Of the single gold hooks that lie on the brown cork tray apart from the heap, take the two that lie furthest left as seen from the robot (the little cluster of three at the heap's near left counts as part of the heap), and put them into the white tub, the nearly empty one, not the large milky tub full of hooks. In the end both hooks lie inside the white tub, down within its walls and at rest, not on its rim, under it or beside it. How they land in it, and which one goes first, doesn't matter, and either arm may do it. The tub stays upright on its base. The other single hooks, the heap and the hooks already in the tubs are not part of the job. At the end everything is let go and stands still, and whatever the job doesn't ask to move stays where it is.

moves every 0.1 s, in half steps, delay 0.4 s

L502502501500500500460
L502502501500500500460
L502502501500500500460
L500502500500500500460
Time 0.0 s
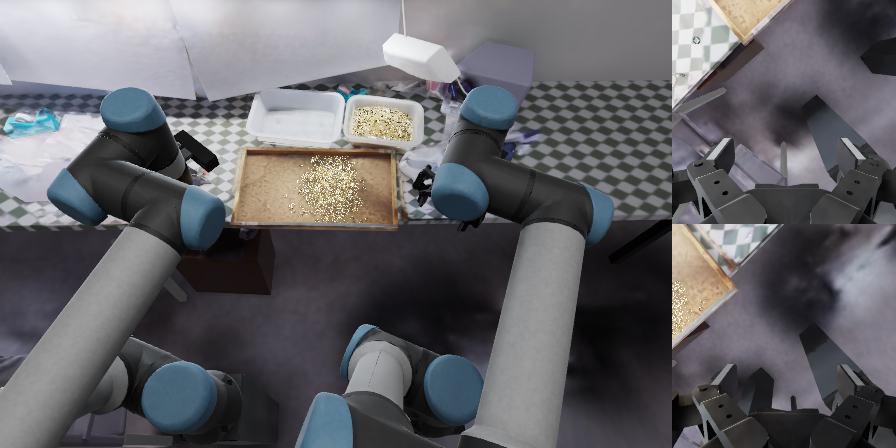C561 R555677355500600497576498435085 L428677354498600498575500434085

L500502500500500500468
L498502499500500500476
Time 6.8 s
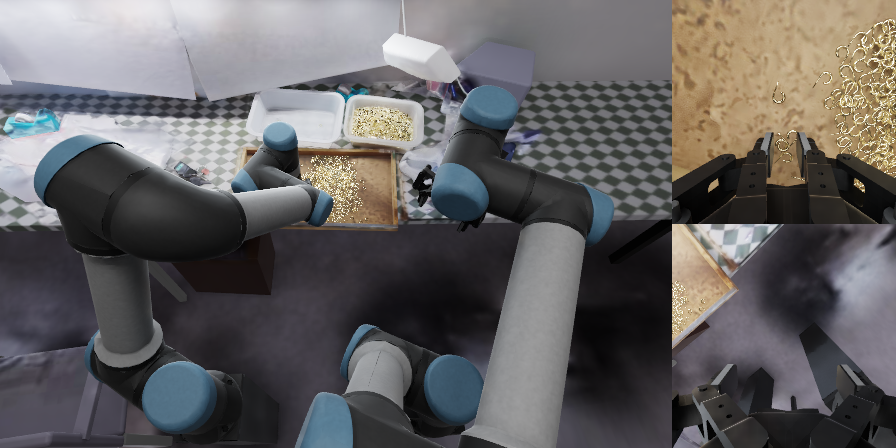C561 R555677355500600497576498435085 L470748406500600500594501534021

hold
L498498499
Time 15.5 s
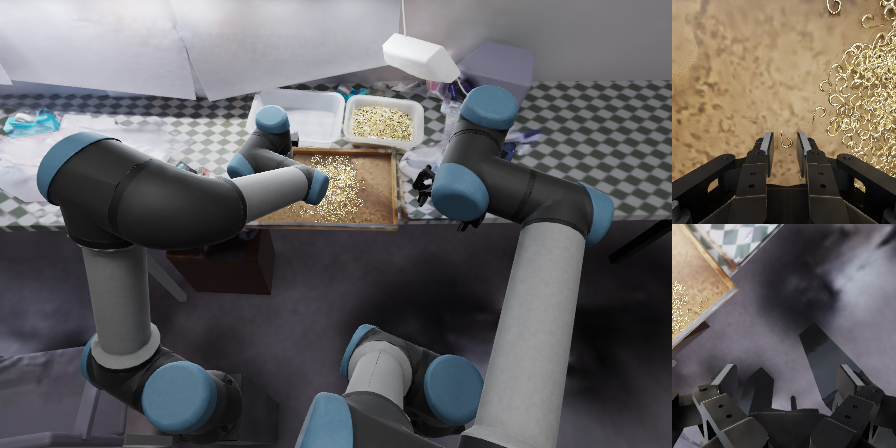C561 R555677355500600497576498435085 L465746416500600499600500496021

L500502500
L500504500
L500504500
L500506500
L500510497
L500510497
L500510497
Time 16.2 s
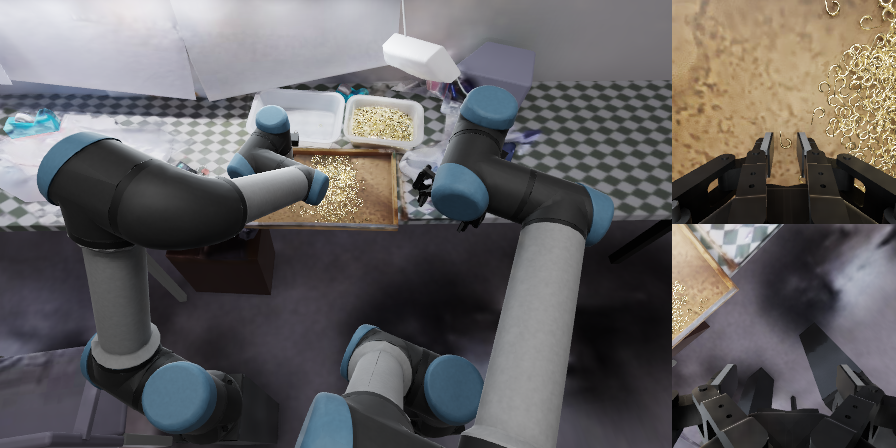C561 R555677355500600497576498435085 L465746416500600500600500496021

L500508500
L498510499
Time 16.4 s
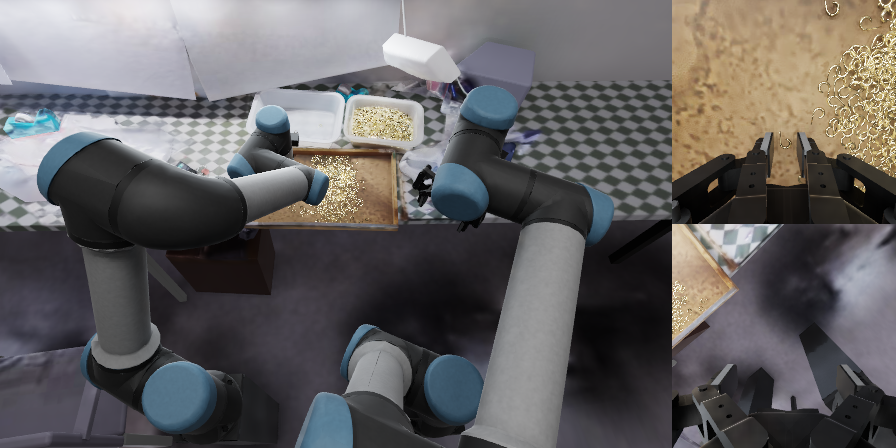C561 R555677355500600497576498435085 L465746416500600500600500496021

L498510499
L498510499
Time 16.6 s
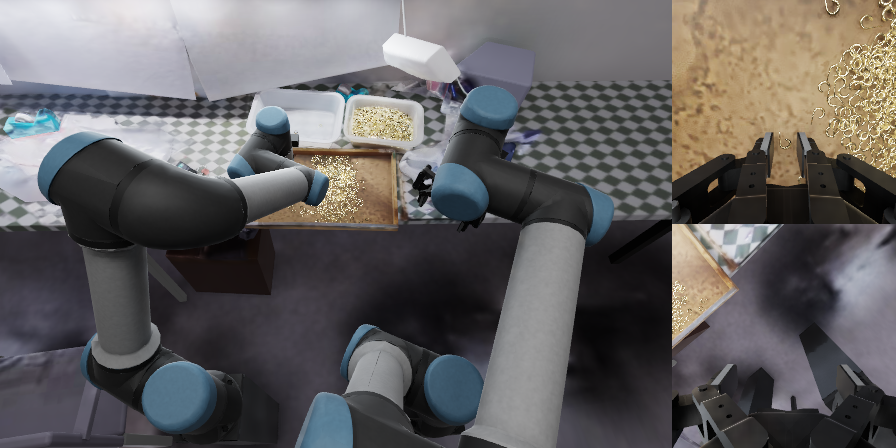C561 R555677355500600497576498435085 L465747416500600500600500496021

L498508499
L498508499
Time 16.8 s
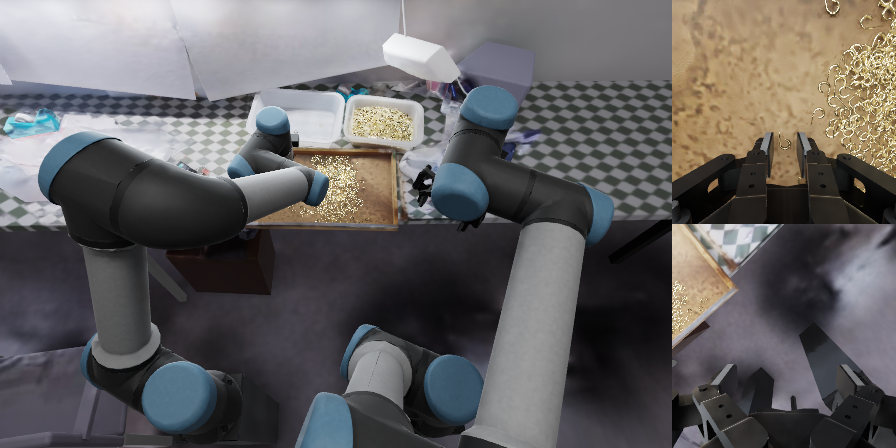C561 R555677355500600497576498435085 L465747416500600500600500496021

L498508499
L498508499
